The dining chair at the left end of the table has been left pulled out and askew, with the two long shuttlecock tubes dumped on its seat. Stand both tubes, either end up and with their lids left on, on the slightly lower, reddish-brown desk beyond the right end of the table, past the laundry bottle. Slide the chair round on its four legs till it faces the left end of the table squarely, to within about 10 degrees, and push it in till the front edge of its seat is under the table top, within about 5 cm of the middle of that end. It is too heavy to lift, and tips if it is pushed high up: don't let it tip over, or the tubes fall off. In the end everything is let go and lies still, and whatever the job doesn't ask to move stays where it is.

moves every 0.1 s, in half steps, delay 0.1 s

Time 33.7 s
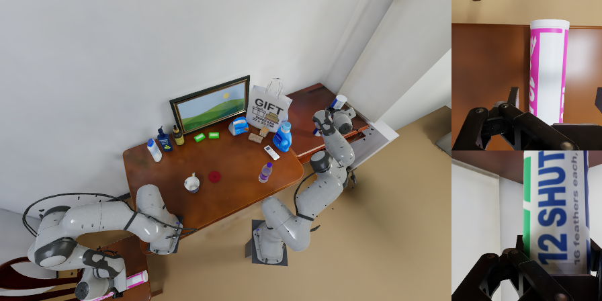C559 R699747497528541587405501530067e626702350 L351858234513599505535500406089e344693279

R498528498 L481516491499500504500
R498540498 L458536481497500510500
R498550500 L439554472496500512500
R500548500 L427570464496500516500
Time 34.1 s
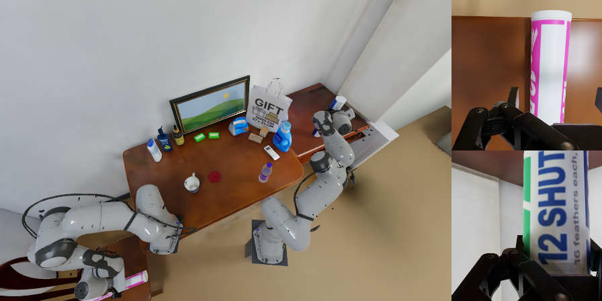C559 R699751497527542586405499530067e626704350 L346860233510599504535500406089e344696277

R502540500 L420578457494502515500
R504522503505500495490 L427584458494502513500
R506508503507500495490 L435588464496500512500
R503500505507500495490 L450592472497500508500
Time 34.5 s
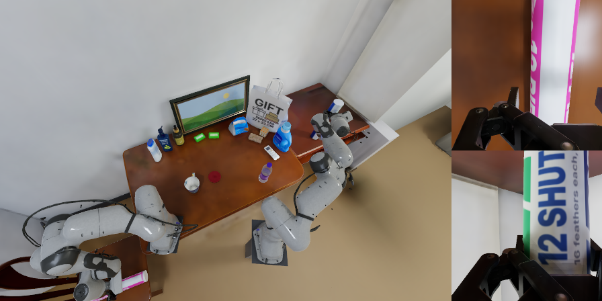C559 R699756497527543586405499530067e626706350 L336869229503600501534500406089e344704273

R504500503505500495490 L459594476
R504500501505500495490 L469592481
R504500501505500495490 L472590484
L478576486
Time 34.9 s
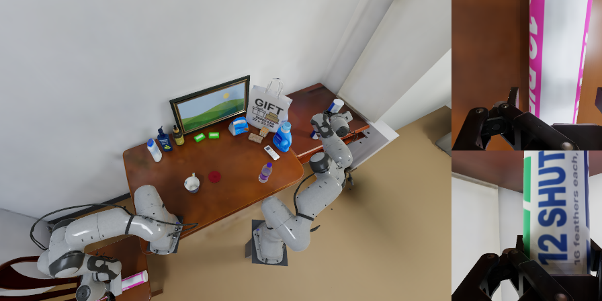C559 R699756497527542586405499530067e627707350 L330880226500600501534500406089e343716270

R504500499 L481562489
L485542492
L489524494
L493512495
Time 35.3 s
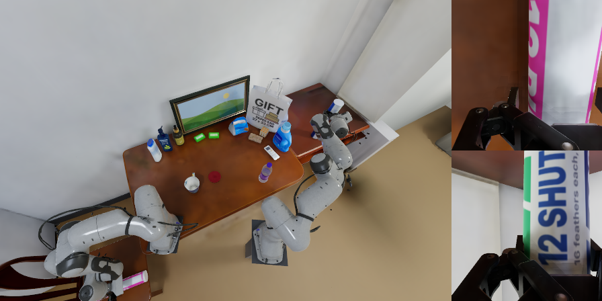C559 R699756497528540587405500531067e627709350 L328888225500600500534500406089e343724270

L496506497
L498504498
L502504498
L502504500
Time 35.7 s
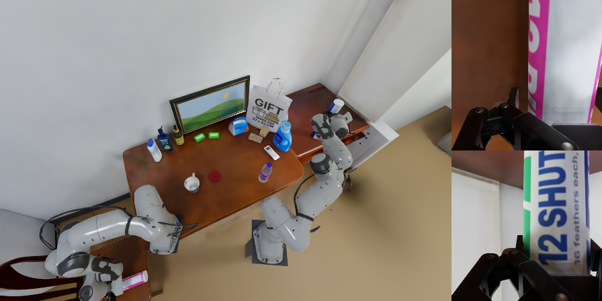C559 R700756497528540587405500530067e627709350 L327889225499600500534500406089e343726270

L504504501
hold
hold
hold
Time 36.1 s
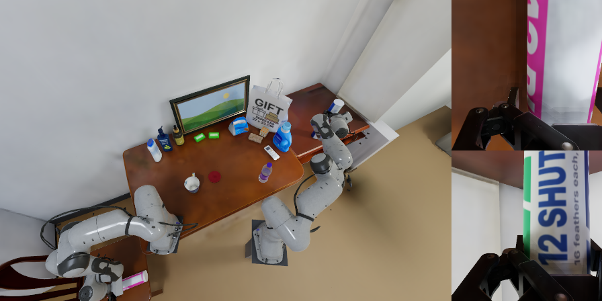C559 R700756497528540587405500530067e627709350 L328890224500600500534500406089e343726270

hold
hold
hold
hold
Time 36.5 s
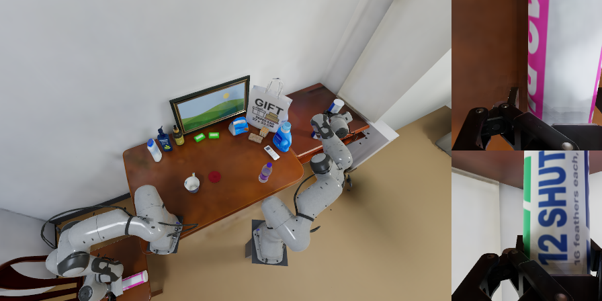C559 R700756497528540587405500530067e627709350 L328890225501600500534500406089e343726271

hold
R498500500498500500521 L500500500500500500466
R498500500498500500521 L500500500500500500466
R498500500498500500521 L500500500500500500469
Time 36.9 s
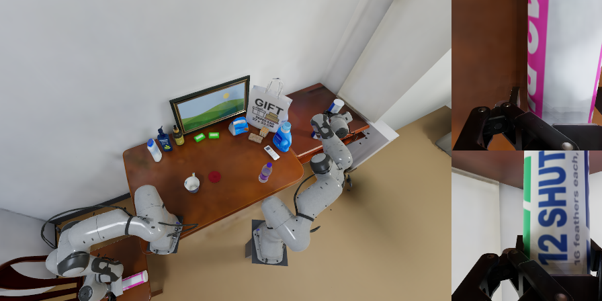C559 R699756497528540587405500530072e627709350 L328890225501600500534500406081e343726271

R498500500498500500512 L500500500500500500479
L500500500500500500488
L500500500500500500488
L500500500500500500488
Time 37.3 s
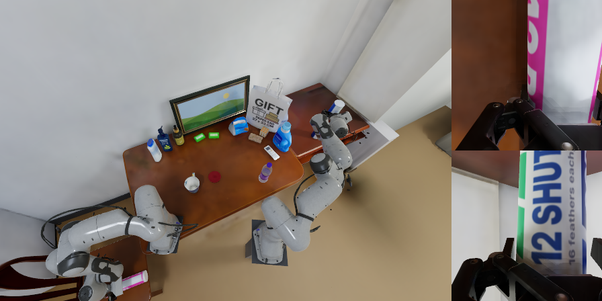C559 R699756497528540587405501530089e627709350 L328890225501600500534500406067e343726271

hold
hold
hold
hold
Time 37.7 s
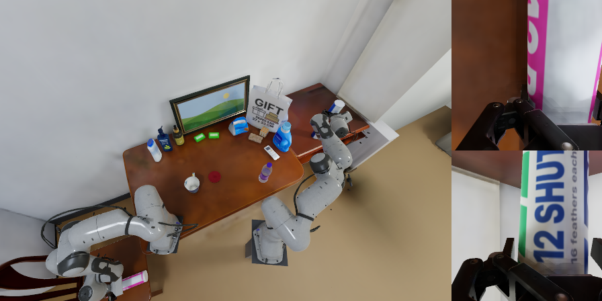C559 R699756497528540587405502530089e627708350 L328890225501600500534500406067e343726271

hold
hold
hold
R497500493 L500486500
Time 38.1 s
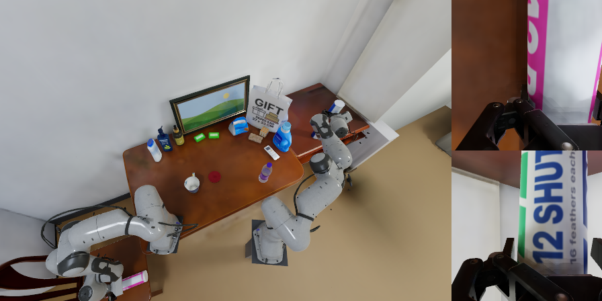C559 R699756497528541587405501531089e627708350 L328890225501600500534500406067e343726271

R496496487 L500472500
R492490472497500504500 L500442500
R490484458495500503500 L500414500
R487476441493500503500 L501374504
R480472430491500503500 L502346510
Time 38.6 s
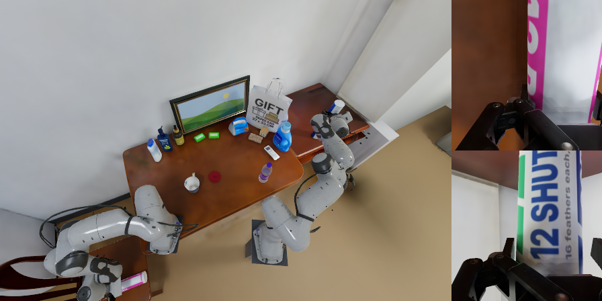C559 R698755494527542586405500530089e628703347 L327884223500600499534499406067e342720272

R474470421490500502500 L505316517
R468470416488500502500 L511294522
R464470416488500502500 L514282526
R462470415488500502500 L520276529
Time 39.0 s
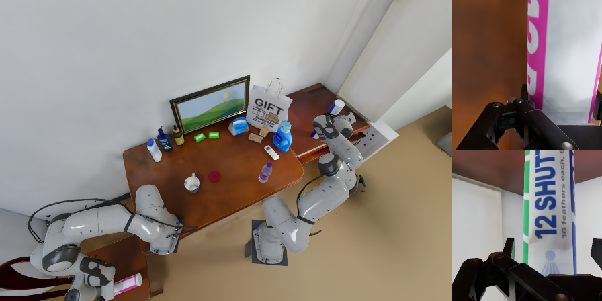C559 R697750484527547584405500531089e629691340 L325861220501600498534498406067e343701277

R458468419488498502500 L521278536
R453466422490498502500 L520280540506500501490
R442460428492496501500 L514286555506504503490
R429452434496494501500 L506292568506506503490
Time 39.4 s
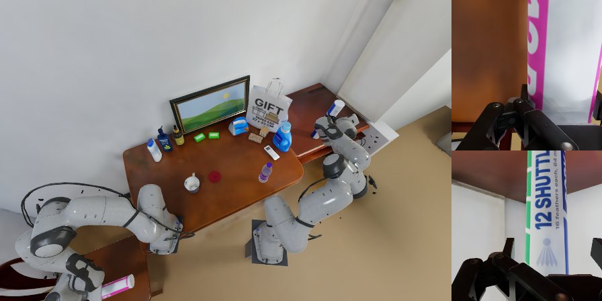C559 R693746473527552581405500531089e628678331 L325832220502600497533497406067e350678288

R412442438498490502500 L492304592506514503490
R404434439500488500500 L479316610507518505490
R398430438502488498500 L468330627507524505490
R394426437502486498500 L463340636507526507490
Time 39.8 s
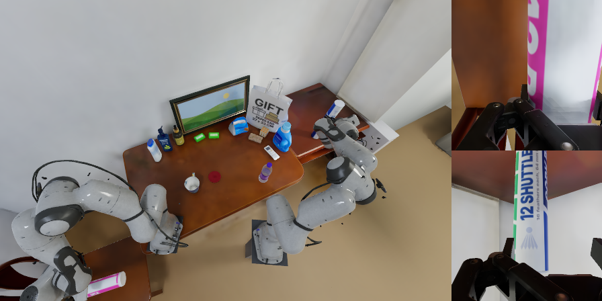C559 R683738465523553582404499527089e624668321 L321805230503600497525496403067e365659300

R392426439503486496500 L460346640507528507490
R394424439503486496500 L458350641509530507490
R396422439503486494500 L456352641511530510490
R398420442503486494500 L452352638513530510490
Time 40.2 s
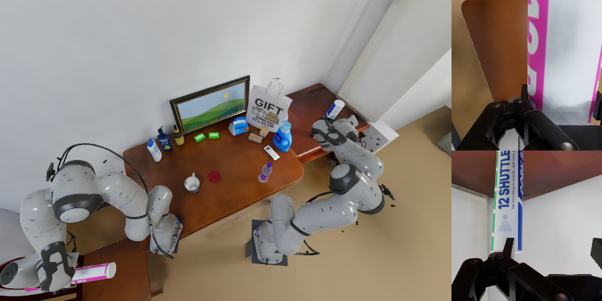C559 R671730457518553583403498523089e620660311 L315786245505600494512494401067e382647304

R398420442503486494500 L450352638514530512490
R399418444503486494500 L447348634516532513490
R399418444503484494500 L442340629514532512490
R401416446505484495500 L436336624511532510490
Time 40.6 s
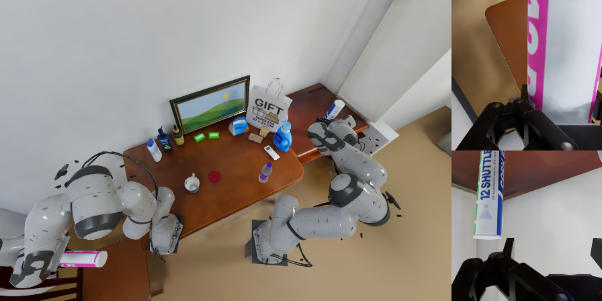C559 R656720447514553584402498518089e612652297 L307765266504600498495498400067e405641293

R401416448505484497500 L437336620507532509490
R398414450506484499500 L435338618503534507490
R394414455506482503500 L443342621501536506490
R389412461507482505500 L449346624501536504490
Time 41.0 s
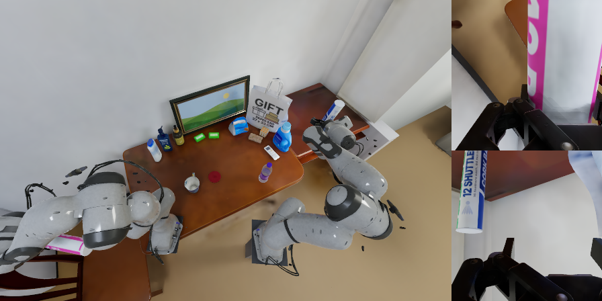C559 R642713439509554583401496513089e605648286 L299744284502600500479500402067e412641289

R380412465508480511500 L469360635501540504490
R375412469510480516500 L490372646501544504490
R371412470509480520500 L518392659503548505490
R369412470510480524500 L539408666505550505490
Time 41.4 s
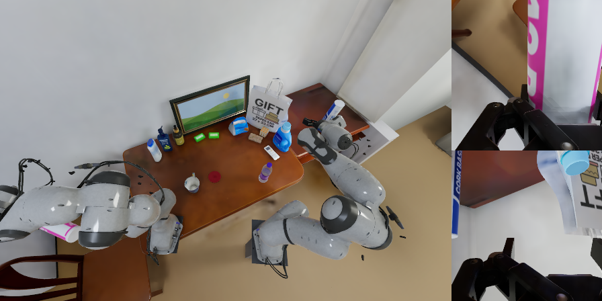C559 R628710436500557582401488508089e600647279 L297729302502600498464499407067e413641289

R369412472510480524500 L555420666505552505490
R369414470510480526500 L566426664505552505490
R369414470510480526500 L570430663505552505490
R369414468510480528500 L574434663507554505490
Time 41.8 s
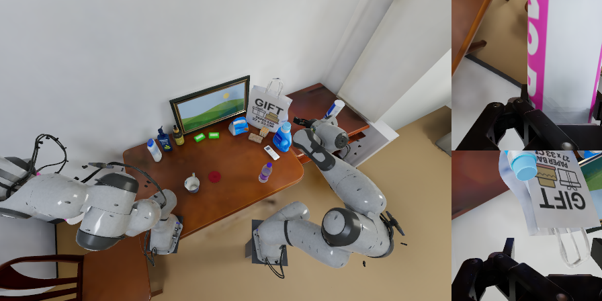C559 R607706433485557581404473502089e600649272 L305718329502600497442499419067e415641288

R371414468510482528500 L576438663508554503490
R371414468512482528500 L578438666508554501490
R369414470512482528500 L584440665508554501490
R365414469512480528500 L590440662508556501490
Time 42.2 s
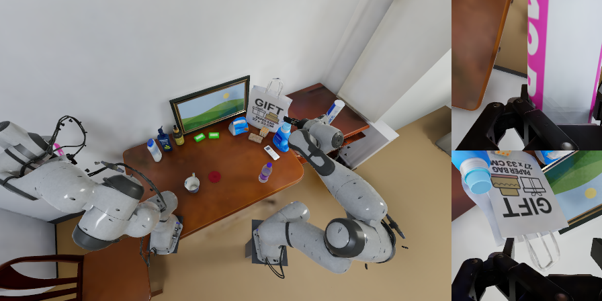C559 R589703430472555578409458497089e602651268 L317712353501600497424499435067e416641288

R365414469510480528500 L609448648508558501490
R367414467510482528500 L625454637506558499490
R369414468508482529500 L642464619506558499490
R369416468506484529500 L653470609508560499490
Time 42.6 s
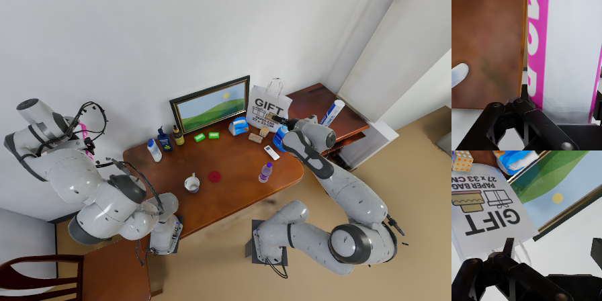C559 R573700428460552575416446493089e605653267 L331708372500600496411498454067e416641289

R371420470501486531500 L661476598508560499490
R371424472497486530500 L668482591508560499490
R374430475491488529500 L671486587509560497490
R380434479488490528500 L671486587509560497490
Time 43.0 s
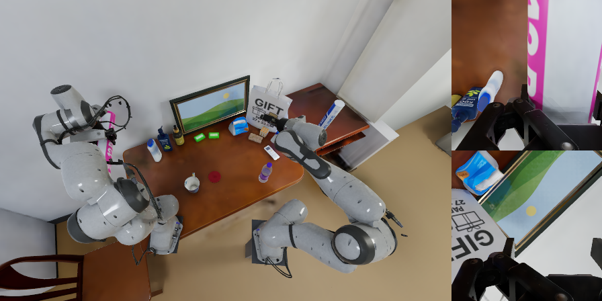C559 R554698425449550570426433494089e608654269 L354707387499600496402499480067e416641288

R387436485484492528500 L674488581509560497490
R392438491482494526500 L674488577509560497490
R393438496480494525500 L678488566507560497490
R393438498478494523500 L680488556507560497490
